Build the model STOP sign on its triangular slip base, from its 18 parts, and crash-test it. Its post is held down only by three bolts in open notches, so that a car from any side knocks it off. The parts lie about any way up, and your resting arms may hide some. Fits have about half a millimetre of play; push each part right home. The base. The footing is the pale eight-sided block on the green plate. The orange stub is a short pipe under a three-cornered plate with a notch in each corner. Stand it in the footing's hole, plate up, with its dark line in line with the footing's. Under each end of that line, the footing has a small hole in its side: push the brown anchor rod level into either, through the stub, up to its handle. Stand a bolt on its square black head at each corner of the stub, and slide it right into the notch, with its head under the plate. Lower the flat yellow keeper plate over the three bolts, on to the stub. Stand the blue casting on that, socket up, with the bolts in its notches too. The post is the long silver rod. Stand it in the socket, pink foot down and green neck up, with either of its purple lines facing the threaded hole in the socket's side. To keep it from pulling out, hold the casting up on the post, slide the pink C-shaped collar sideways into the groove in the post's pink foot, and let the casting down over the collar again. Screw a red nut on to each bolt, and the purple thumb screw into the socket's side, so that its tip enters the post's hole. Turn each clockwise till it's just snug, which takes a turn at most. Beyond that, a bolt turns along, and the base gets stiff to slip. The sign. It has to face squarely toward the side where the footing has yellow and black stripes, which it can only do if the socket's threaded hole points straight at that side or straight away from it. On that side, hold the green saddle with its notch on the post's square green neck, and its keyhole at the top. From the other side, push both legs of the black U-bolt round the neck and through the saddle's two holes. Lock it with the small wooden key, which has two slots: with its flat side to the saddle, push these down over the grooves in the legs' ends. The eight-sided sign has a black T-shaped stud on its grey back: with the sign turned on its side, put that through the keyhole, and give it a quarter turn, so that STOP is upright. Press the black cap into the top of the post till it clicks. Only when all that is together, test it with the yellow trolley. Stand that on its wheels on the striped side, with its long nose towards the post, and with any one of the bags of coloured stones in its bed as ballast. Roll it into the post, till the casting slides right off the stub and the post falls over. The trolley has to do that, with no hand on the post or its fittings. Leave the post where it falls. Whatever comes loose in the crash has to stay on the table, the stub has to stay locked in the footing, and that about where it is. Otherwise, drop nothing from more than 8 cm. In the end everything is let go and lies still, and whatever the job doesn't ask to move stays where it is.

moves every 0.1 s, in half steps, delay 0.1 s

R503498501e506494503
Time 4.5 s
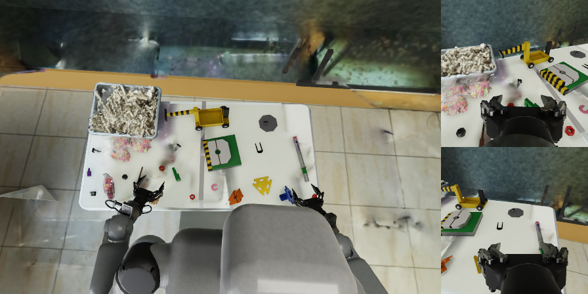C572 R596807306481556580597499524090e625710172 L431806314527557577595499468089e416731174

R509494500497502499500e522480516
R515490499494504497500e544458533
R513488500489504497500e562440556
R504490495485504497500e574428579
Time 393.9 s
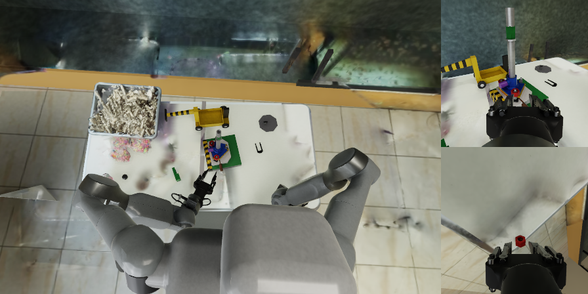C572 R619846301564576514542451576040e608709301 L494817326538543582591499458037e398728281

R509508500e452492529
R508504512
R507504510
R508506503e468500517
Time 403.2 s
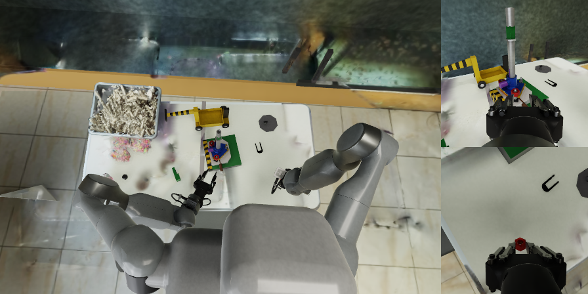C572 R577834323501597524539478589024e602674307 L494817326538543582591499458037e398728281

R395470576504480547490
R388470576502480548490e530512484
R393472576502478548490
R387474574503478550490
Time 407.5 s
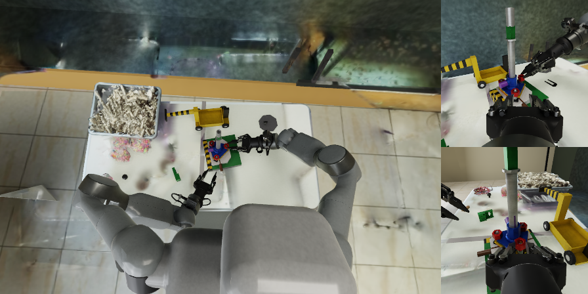C572 R511828361415552506507500600025e600716302 L494817326538543582591499458037e398728281

R499508498e503522489
R500506500
R500506500
R499508498
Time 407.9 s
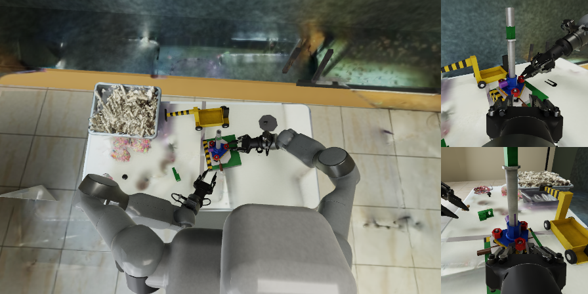C572 R511829361415552506507500600025e600718301 L494817326538543582591499458037e398728281

R499508498
R501508497
R500500500
hold
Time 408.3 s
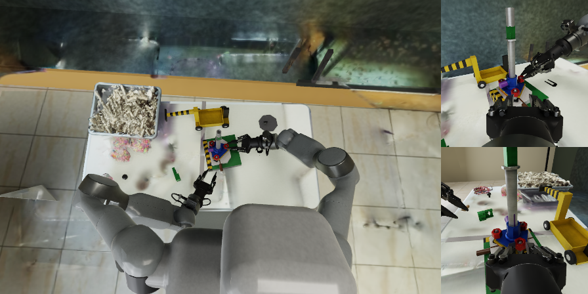C572 R511829361414551506507500600025e600719301 L494817326538543582591499458037e398728281

hold
hold
hold
R500502500501520502490
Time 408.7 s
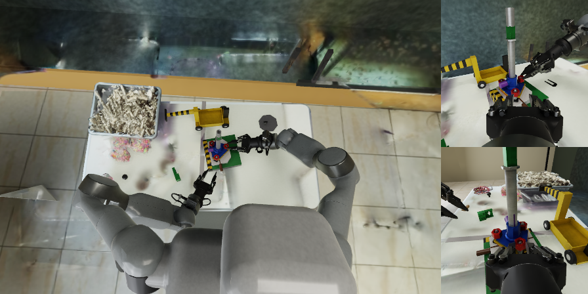C572 R511829361415552506507500600025e601718301 L494817326538543582591499458037e398728281

R500502500501540502490
R503504492498548501490
R504504491497548499490
R503504492496548500490
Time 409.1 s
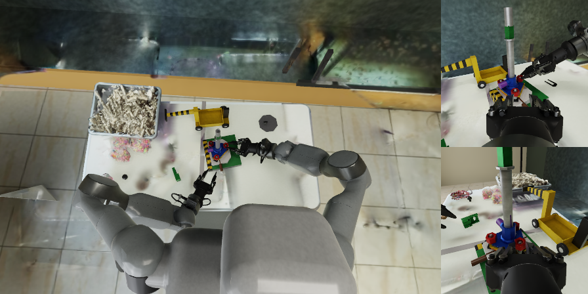C572 R511829362419551529534499594025e608716298 L494817326538543582591499458037e398728281

R503504492496548500490
R503504492498548501490
R501502493498548501490
R501502493496548502490
